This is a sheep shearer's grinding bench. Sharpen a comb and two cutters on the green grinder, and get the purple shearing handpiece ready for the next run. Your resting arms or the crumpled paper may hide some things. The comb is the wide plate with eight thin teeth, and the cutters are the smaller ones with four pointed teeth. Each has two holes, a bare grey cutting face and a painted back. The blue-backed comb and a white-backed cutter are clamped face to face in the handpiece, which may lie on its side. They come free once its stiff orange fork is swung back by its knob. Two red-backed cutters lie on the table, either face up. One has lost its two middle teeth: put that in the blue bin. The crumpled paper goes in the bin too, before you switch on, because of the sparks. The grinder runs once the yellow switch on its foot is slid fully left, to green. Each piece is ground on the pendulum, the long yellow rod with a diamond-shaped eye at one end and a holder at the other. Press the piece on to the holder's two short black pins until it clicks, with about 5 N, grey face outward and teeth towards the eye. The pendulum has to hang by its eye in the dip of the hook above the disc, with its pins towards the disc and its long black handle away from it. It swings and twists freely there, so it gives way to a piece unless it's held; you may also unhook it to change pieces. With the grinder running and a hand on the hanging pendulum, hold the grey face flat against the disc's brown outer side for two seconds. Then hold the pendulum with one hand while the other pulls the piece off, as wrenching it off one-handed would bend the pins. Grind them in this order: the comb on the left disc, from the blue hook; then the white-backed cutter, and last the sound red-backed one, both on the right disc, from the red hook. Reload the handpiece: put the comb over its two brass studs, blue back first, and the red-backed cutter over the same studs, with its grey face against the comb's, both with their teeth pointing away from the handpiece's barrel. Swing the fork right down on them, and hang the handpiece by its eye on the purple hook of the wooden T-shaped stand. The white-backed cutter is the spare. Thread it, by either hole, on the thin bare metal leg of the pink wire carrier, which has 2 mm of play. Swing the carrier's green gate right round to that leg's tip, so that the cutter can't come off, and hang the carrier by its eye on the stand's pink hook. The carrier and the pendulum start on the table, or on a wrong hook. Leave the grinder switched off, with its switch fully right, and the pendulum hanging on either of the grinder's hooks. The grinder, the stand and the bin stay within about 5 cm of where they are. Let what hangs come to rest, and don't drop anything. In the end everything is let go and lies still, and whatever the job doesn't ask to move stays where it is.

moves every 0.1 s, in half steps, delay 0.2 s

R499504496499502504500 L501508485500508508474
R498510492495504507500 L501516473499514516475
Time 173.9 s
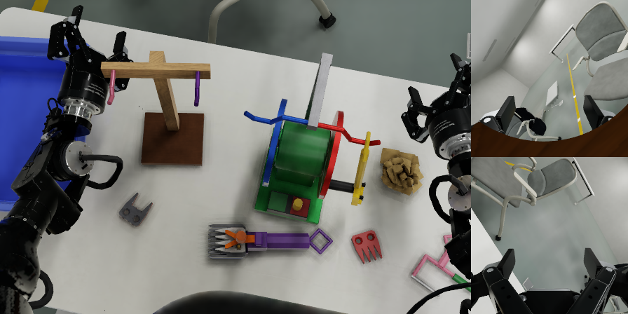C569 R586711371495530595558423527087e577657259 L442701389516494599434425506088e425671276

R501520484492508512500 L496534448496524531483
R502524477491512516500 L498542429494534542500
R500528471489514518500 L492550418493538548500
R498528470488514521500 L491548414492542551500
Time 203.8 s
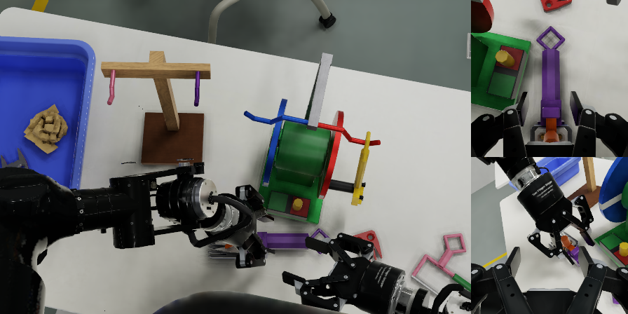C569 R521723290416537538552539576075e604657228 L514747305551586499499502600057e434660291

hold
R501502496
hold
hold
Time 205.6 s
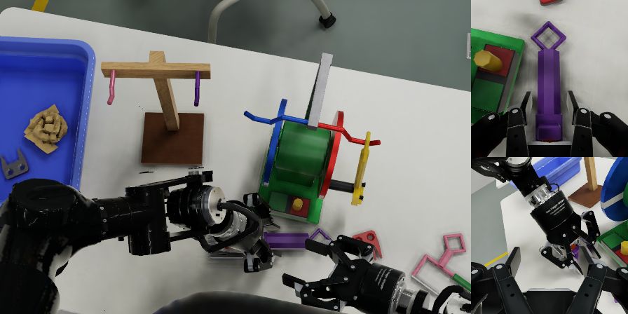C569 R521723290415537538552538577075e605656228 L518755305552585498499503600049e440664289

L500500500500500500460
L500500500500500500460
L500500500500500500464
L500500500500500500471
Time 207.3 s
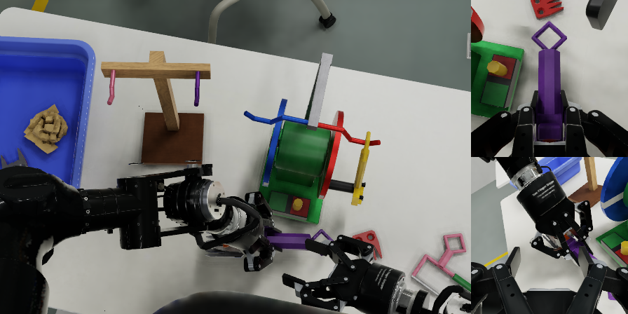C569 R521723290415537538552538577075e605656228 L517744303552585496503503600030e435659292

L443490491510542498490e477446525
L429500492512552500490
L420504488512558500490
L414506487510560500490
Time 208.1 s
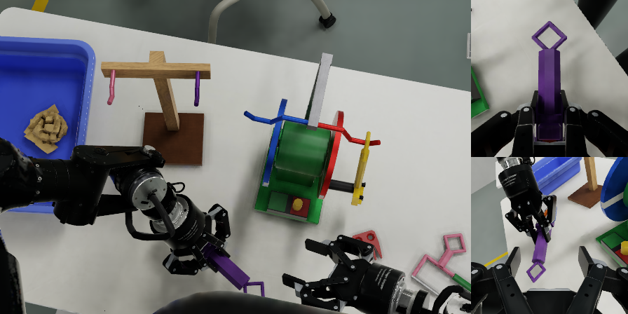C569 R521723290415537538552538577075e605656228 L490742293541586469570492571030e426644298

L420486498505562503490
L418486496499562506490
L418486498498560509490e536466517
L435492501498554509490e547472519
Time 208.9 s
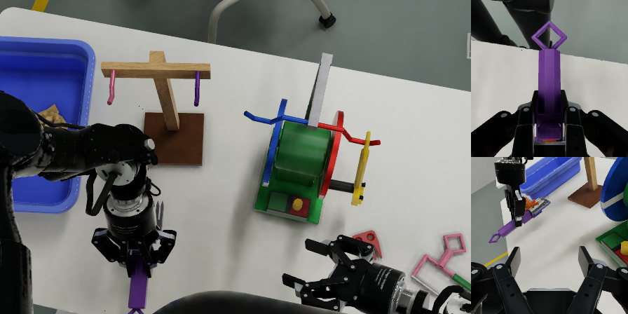C569 R521723290415537538552538577075e605656228 L458741290497587450600500494030e435634303

L495546495496506501490e536538495
L500534500
L503524495
L502512498
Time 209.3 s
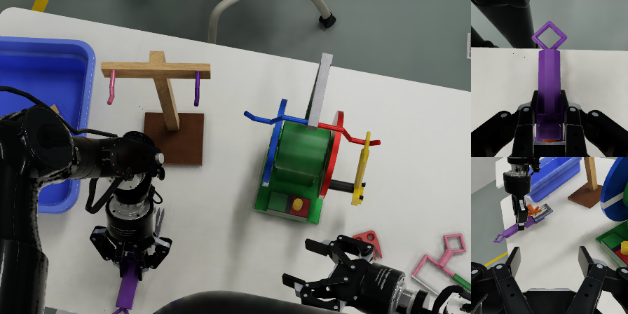C569 R521723290415537538552538577075e605656228 L455749290489586449599502483030e440640303

L502504498
hold
hold
L500506500
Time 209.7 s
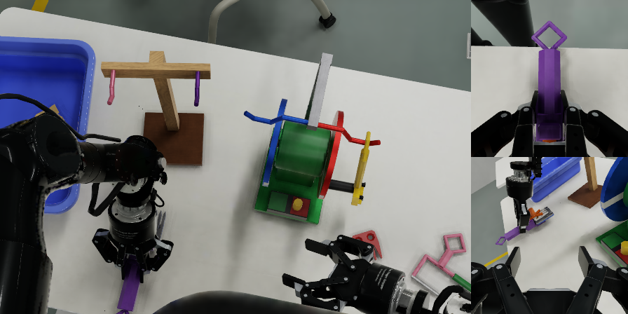C569 R521723290415537538552538577075e605656228 L455751289489585449599502483030e442643302

L500512500502502500490
L500514498
L502514500
L500514500
L500514498
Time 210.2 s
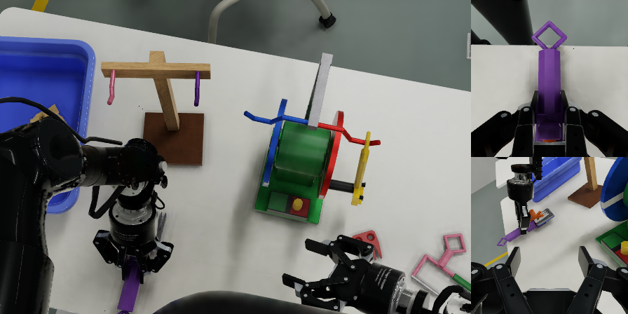C569 R521723290415537538552538577075e605656228 L455753289489586450598502482030e442644302

L500508498
hold
L500500500
hold
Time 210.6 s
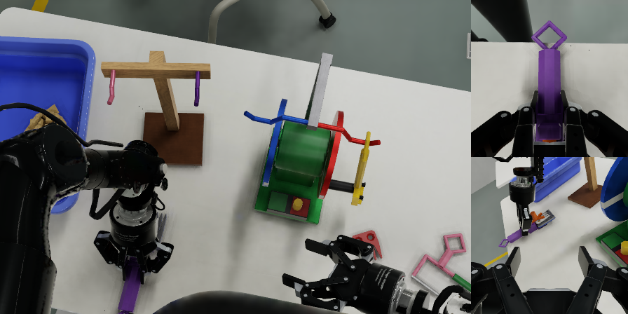C569 R521723290415537538552538577075e605656228 L455755289489586450598502482030e443646301

L500498500
hold
L500498500500500500519
L500498502500500500519
L500498502500500500516
hold
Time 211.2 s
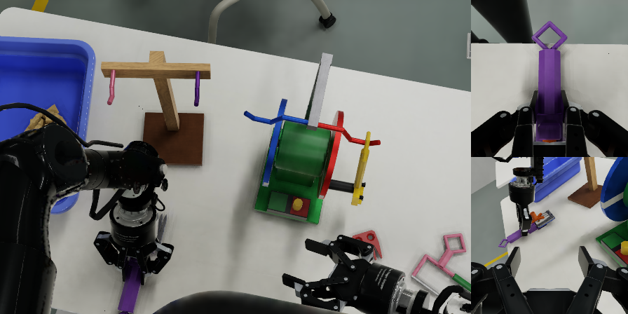C569 R521723290415537538552538577075e605656228 L455755289489586450598502482038e443646301

hold
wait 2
L501480506
L502458512
L506428519502490498500
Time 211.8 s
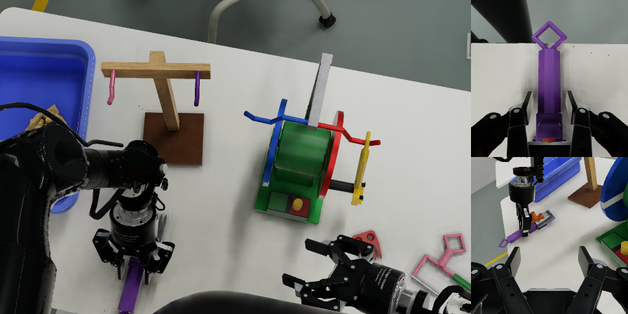C569 R521723290415537538552538577075e605656228 L455754289489586449598502482047e442644301

L507408523503480495500
L506438517506460489500
L507476505507442484500
L500500490502436487500
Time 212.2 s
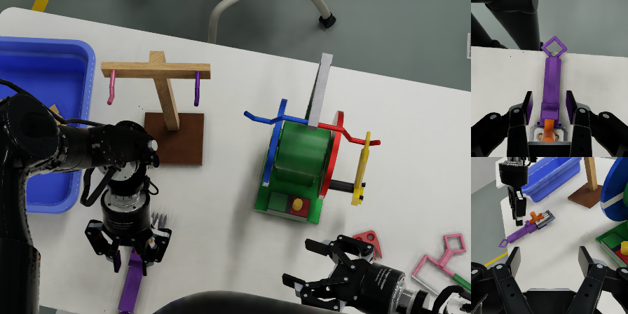C569 R521723290415537538552538577075e605656228 L456741291497586449600500493047e436634304

L501508484500436488500
L500510482500436488500
L498508480498434488500
L499508484498434488500
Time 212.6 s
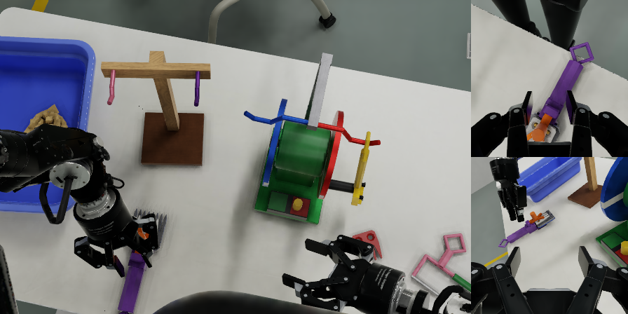C569 R521723290415537538552538577075e605656228 L457740291527586457593489536047e422630300

L499506484498434490500
L497504484496436491500
L496504482496436491500
L495504485494434491500
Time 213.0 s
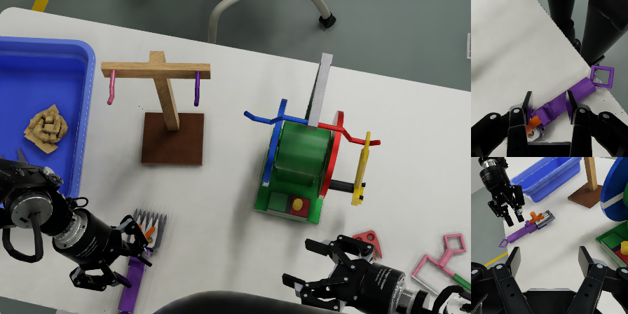C569 R521723290415537538552538577075e605656228 L457741289551583475565482574047e410631292

L494502483492434491500
L493504487494436493500
L493504485494436493500
L493502485492436491500
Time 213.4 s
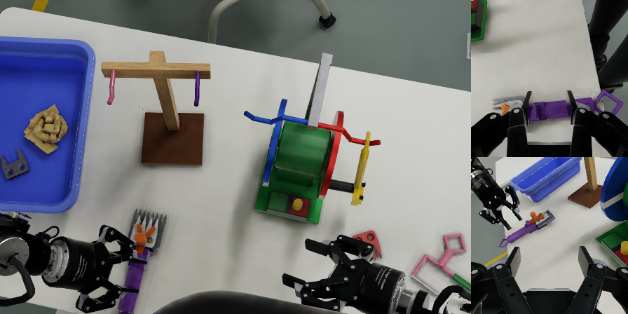C569 R521723290415537538552538577075e605656228 L457741287563578501522481596047e401633284

L491502484492436491500
L489500486493436493500
L490500482490438492500
L490496482490438492500e479532447
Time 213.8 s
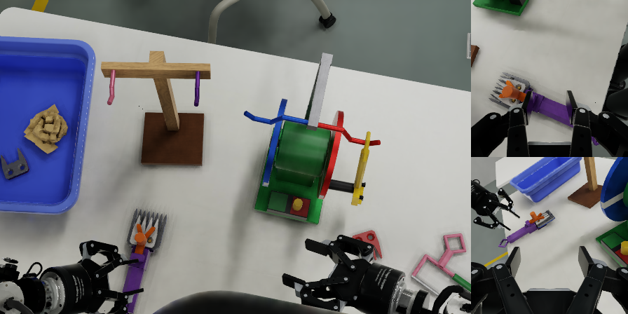C569 R521723290415537538552538577075e605656228 L456740286560574529474484595047e397637277

L492494481490436492500e480534439
L480494473488434492500
L482494473488436492500
L487490476490438490500
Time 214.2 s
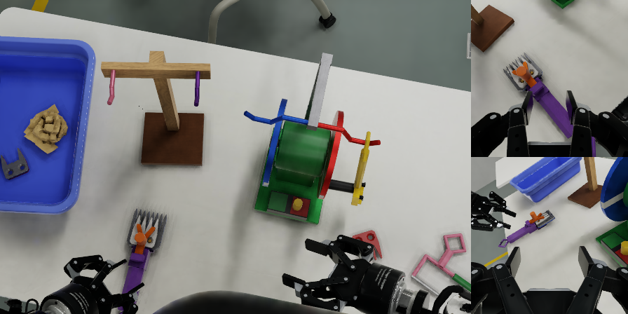C569 R521723290415537538552538577075e605656228 L454738286546573551433490574047e393643266

L476496462486434491500e489534313
L480512451484436491500e520542314
L488524451484438491500e549548327
L503546463487460495500
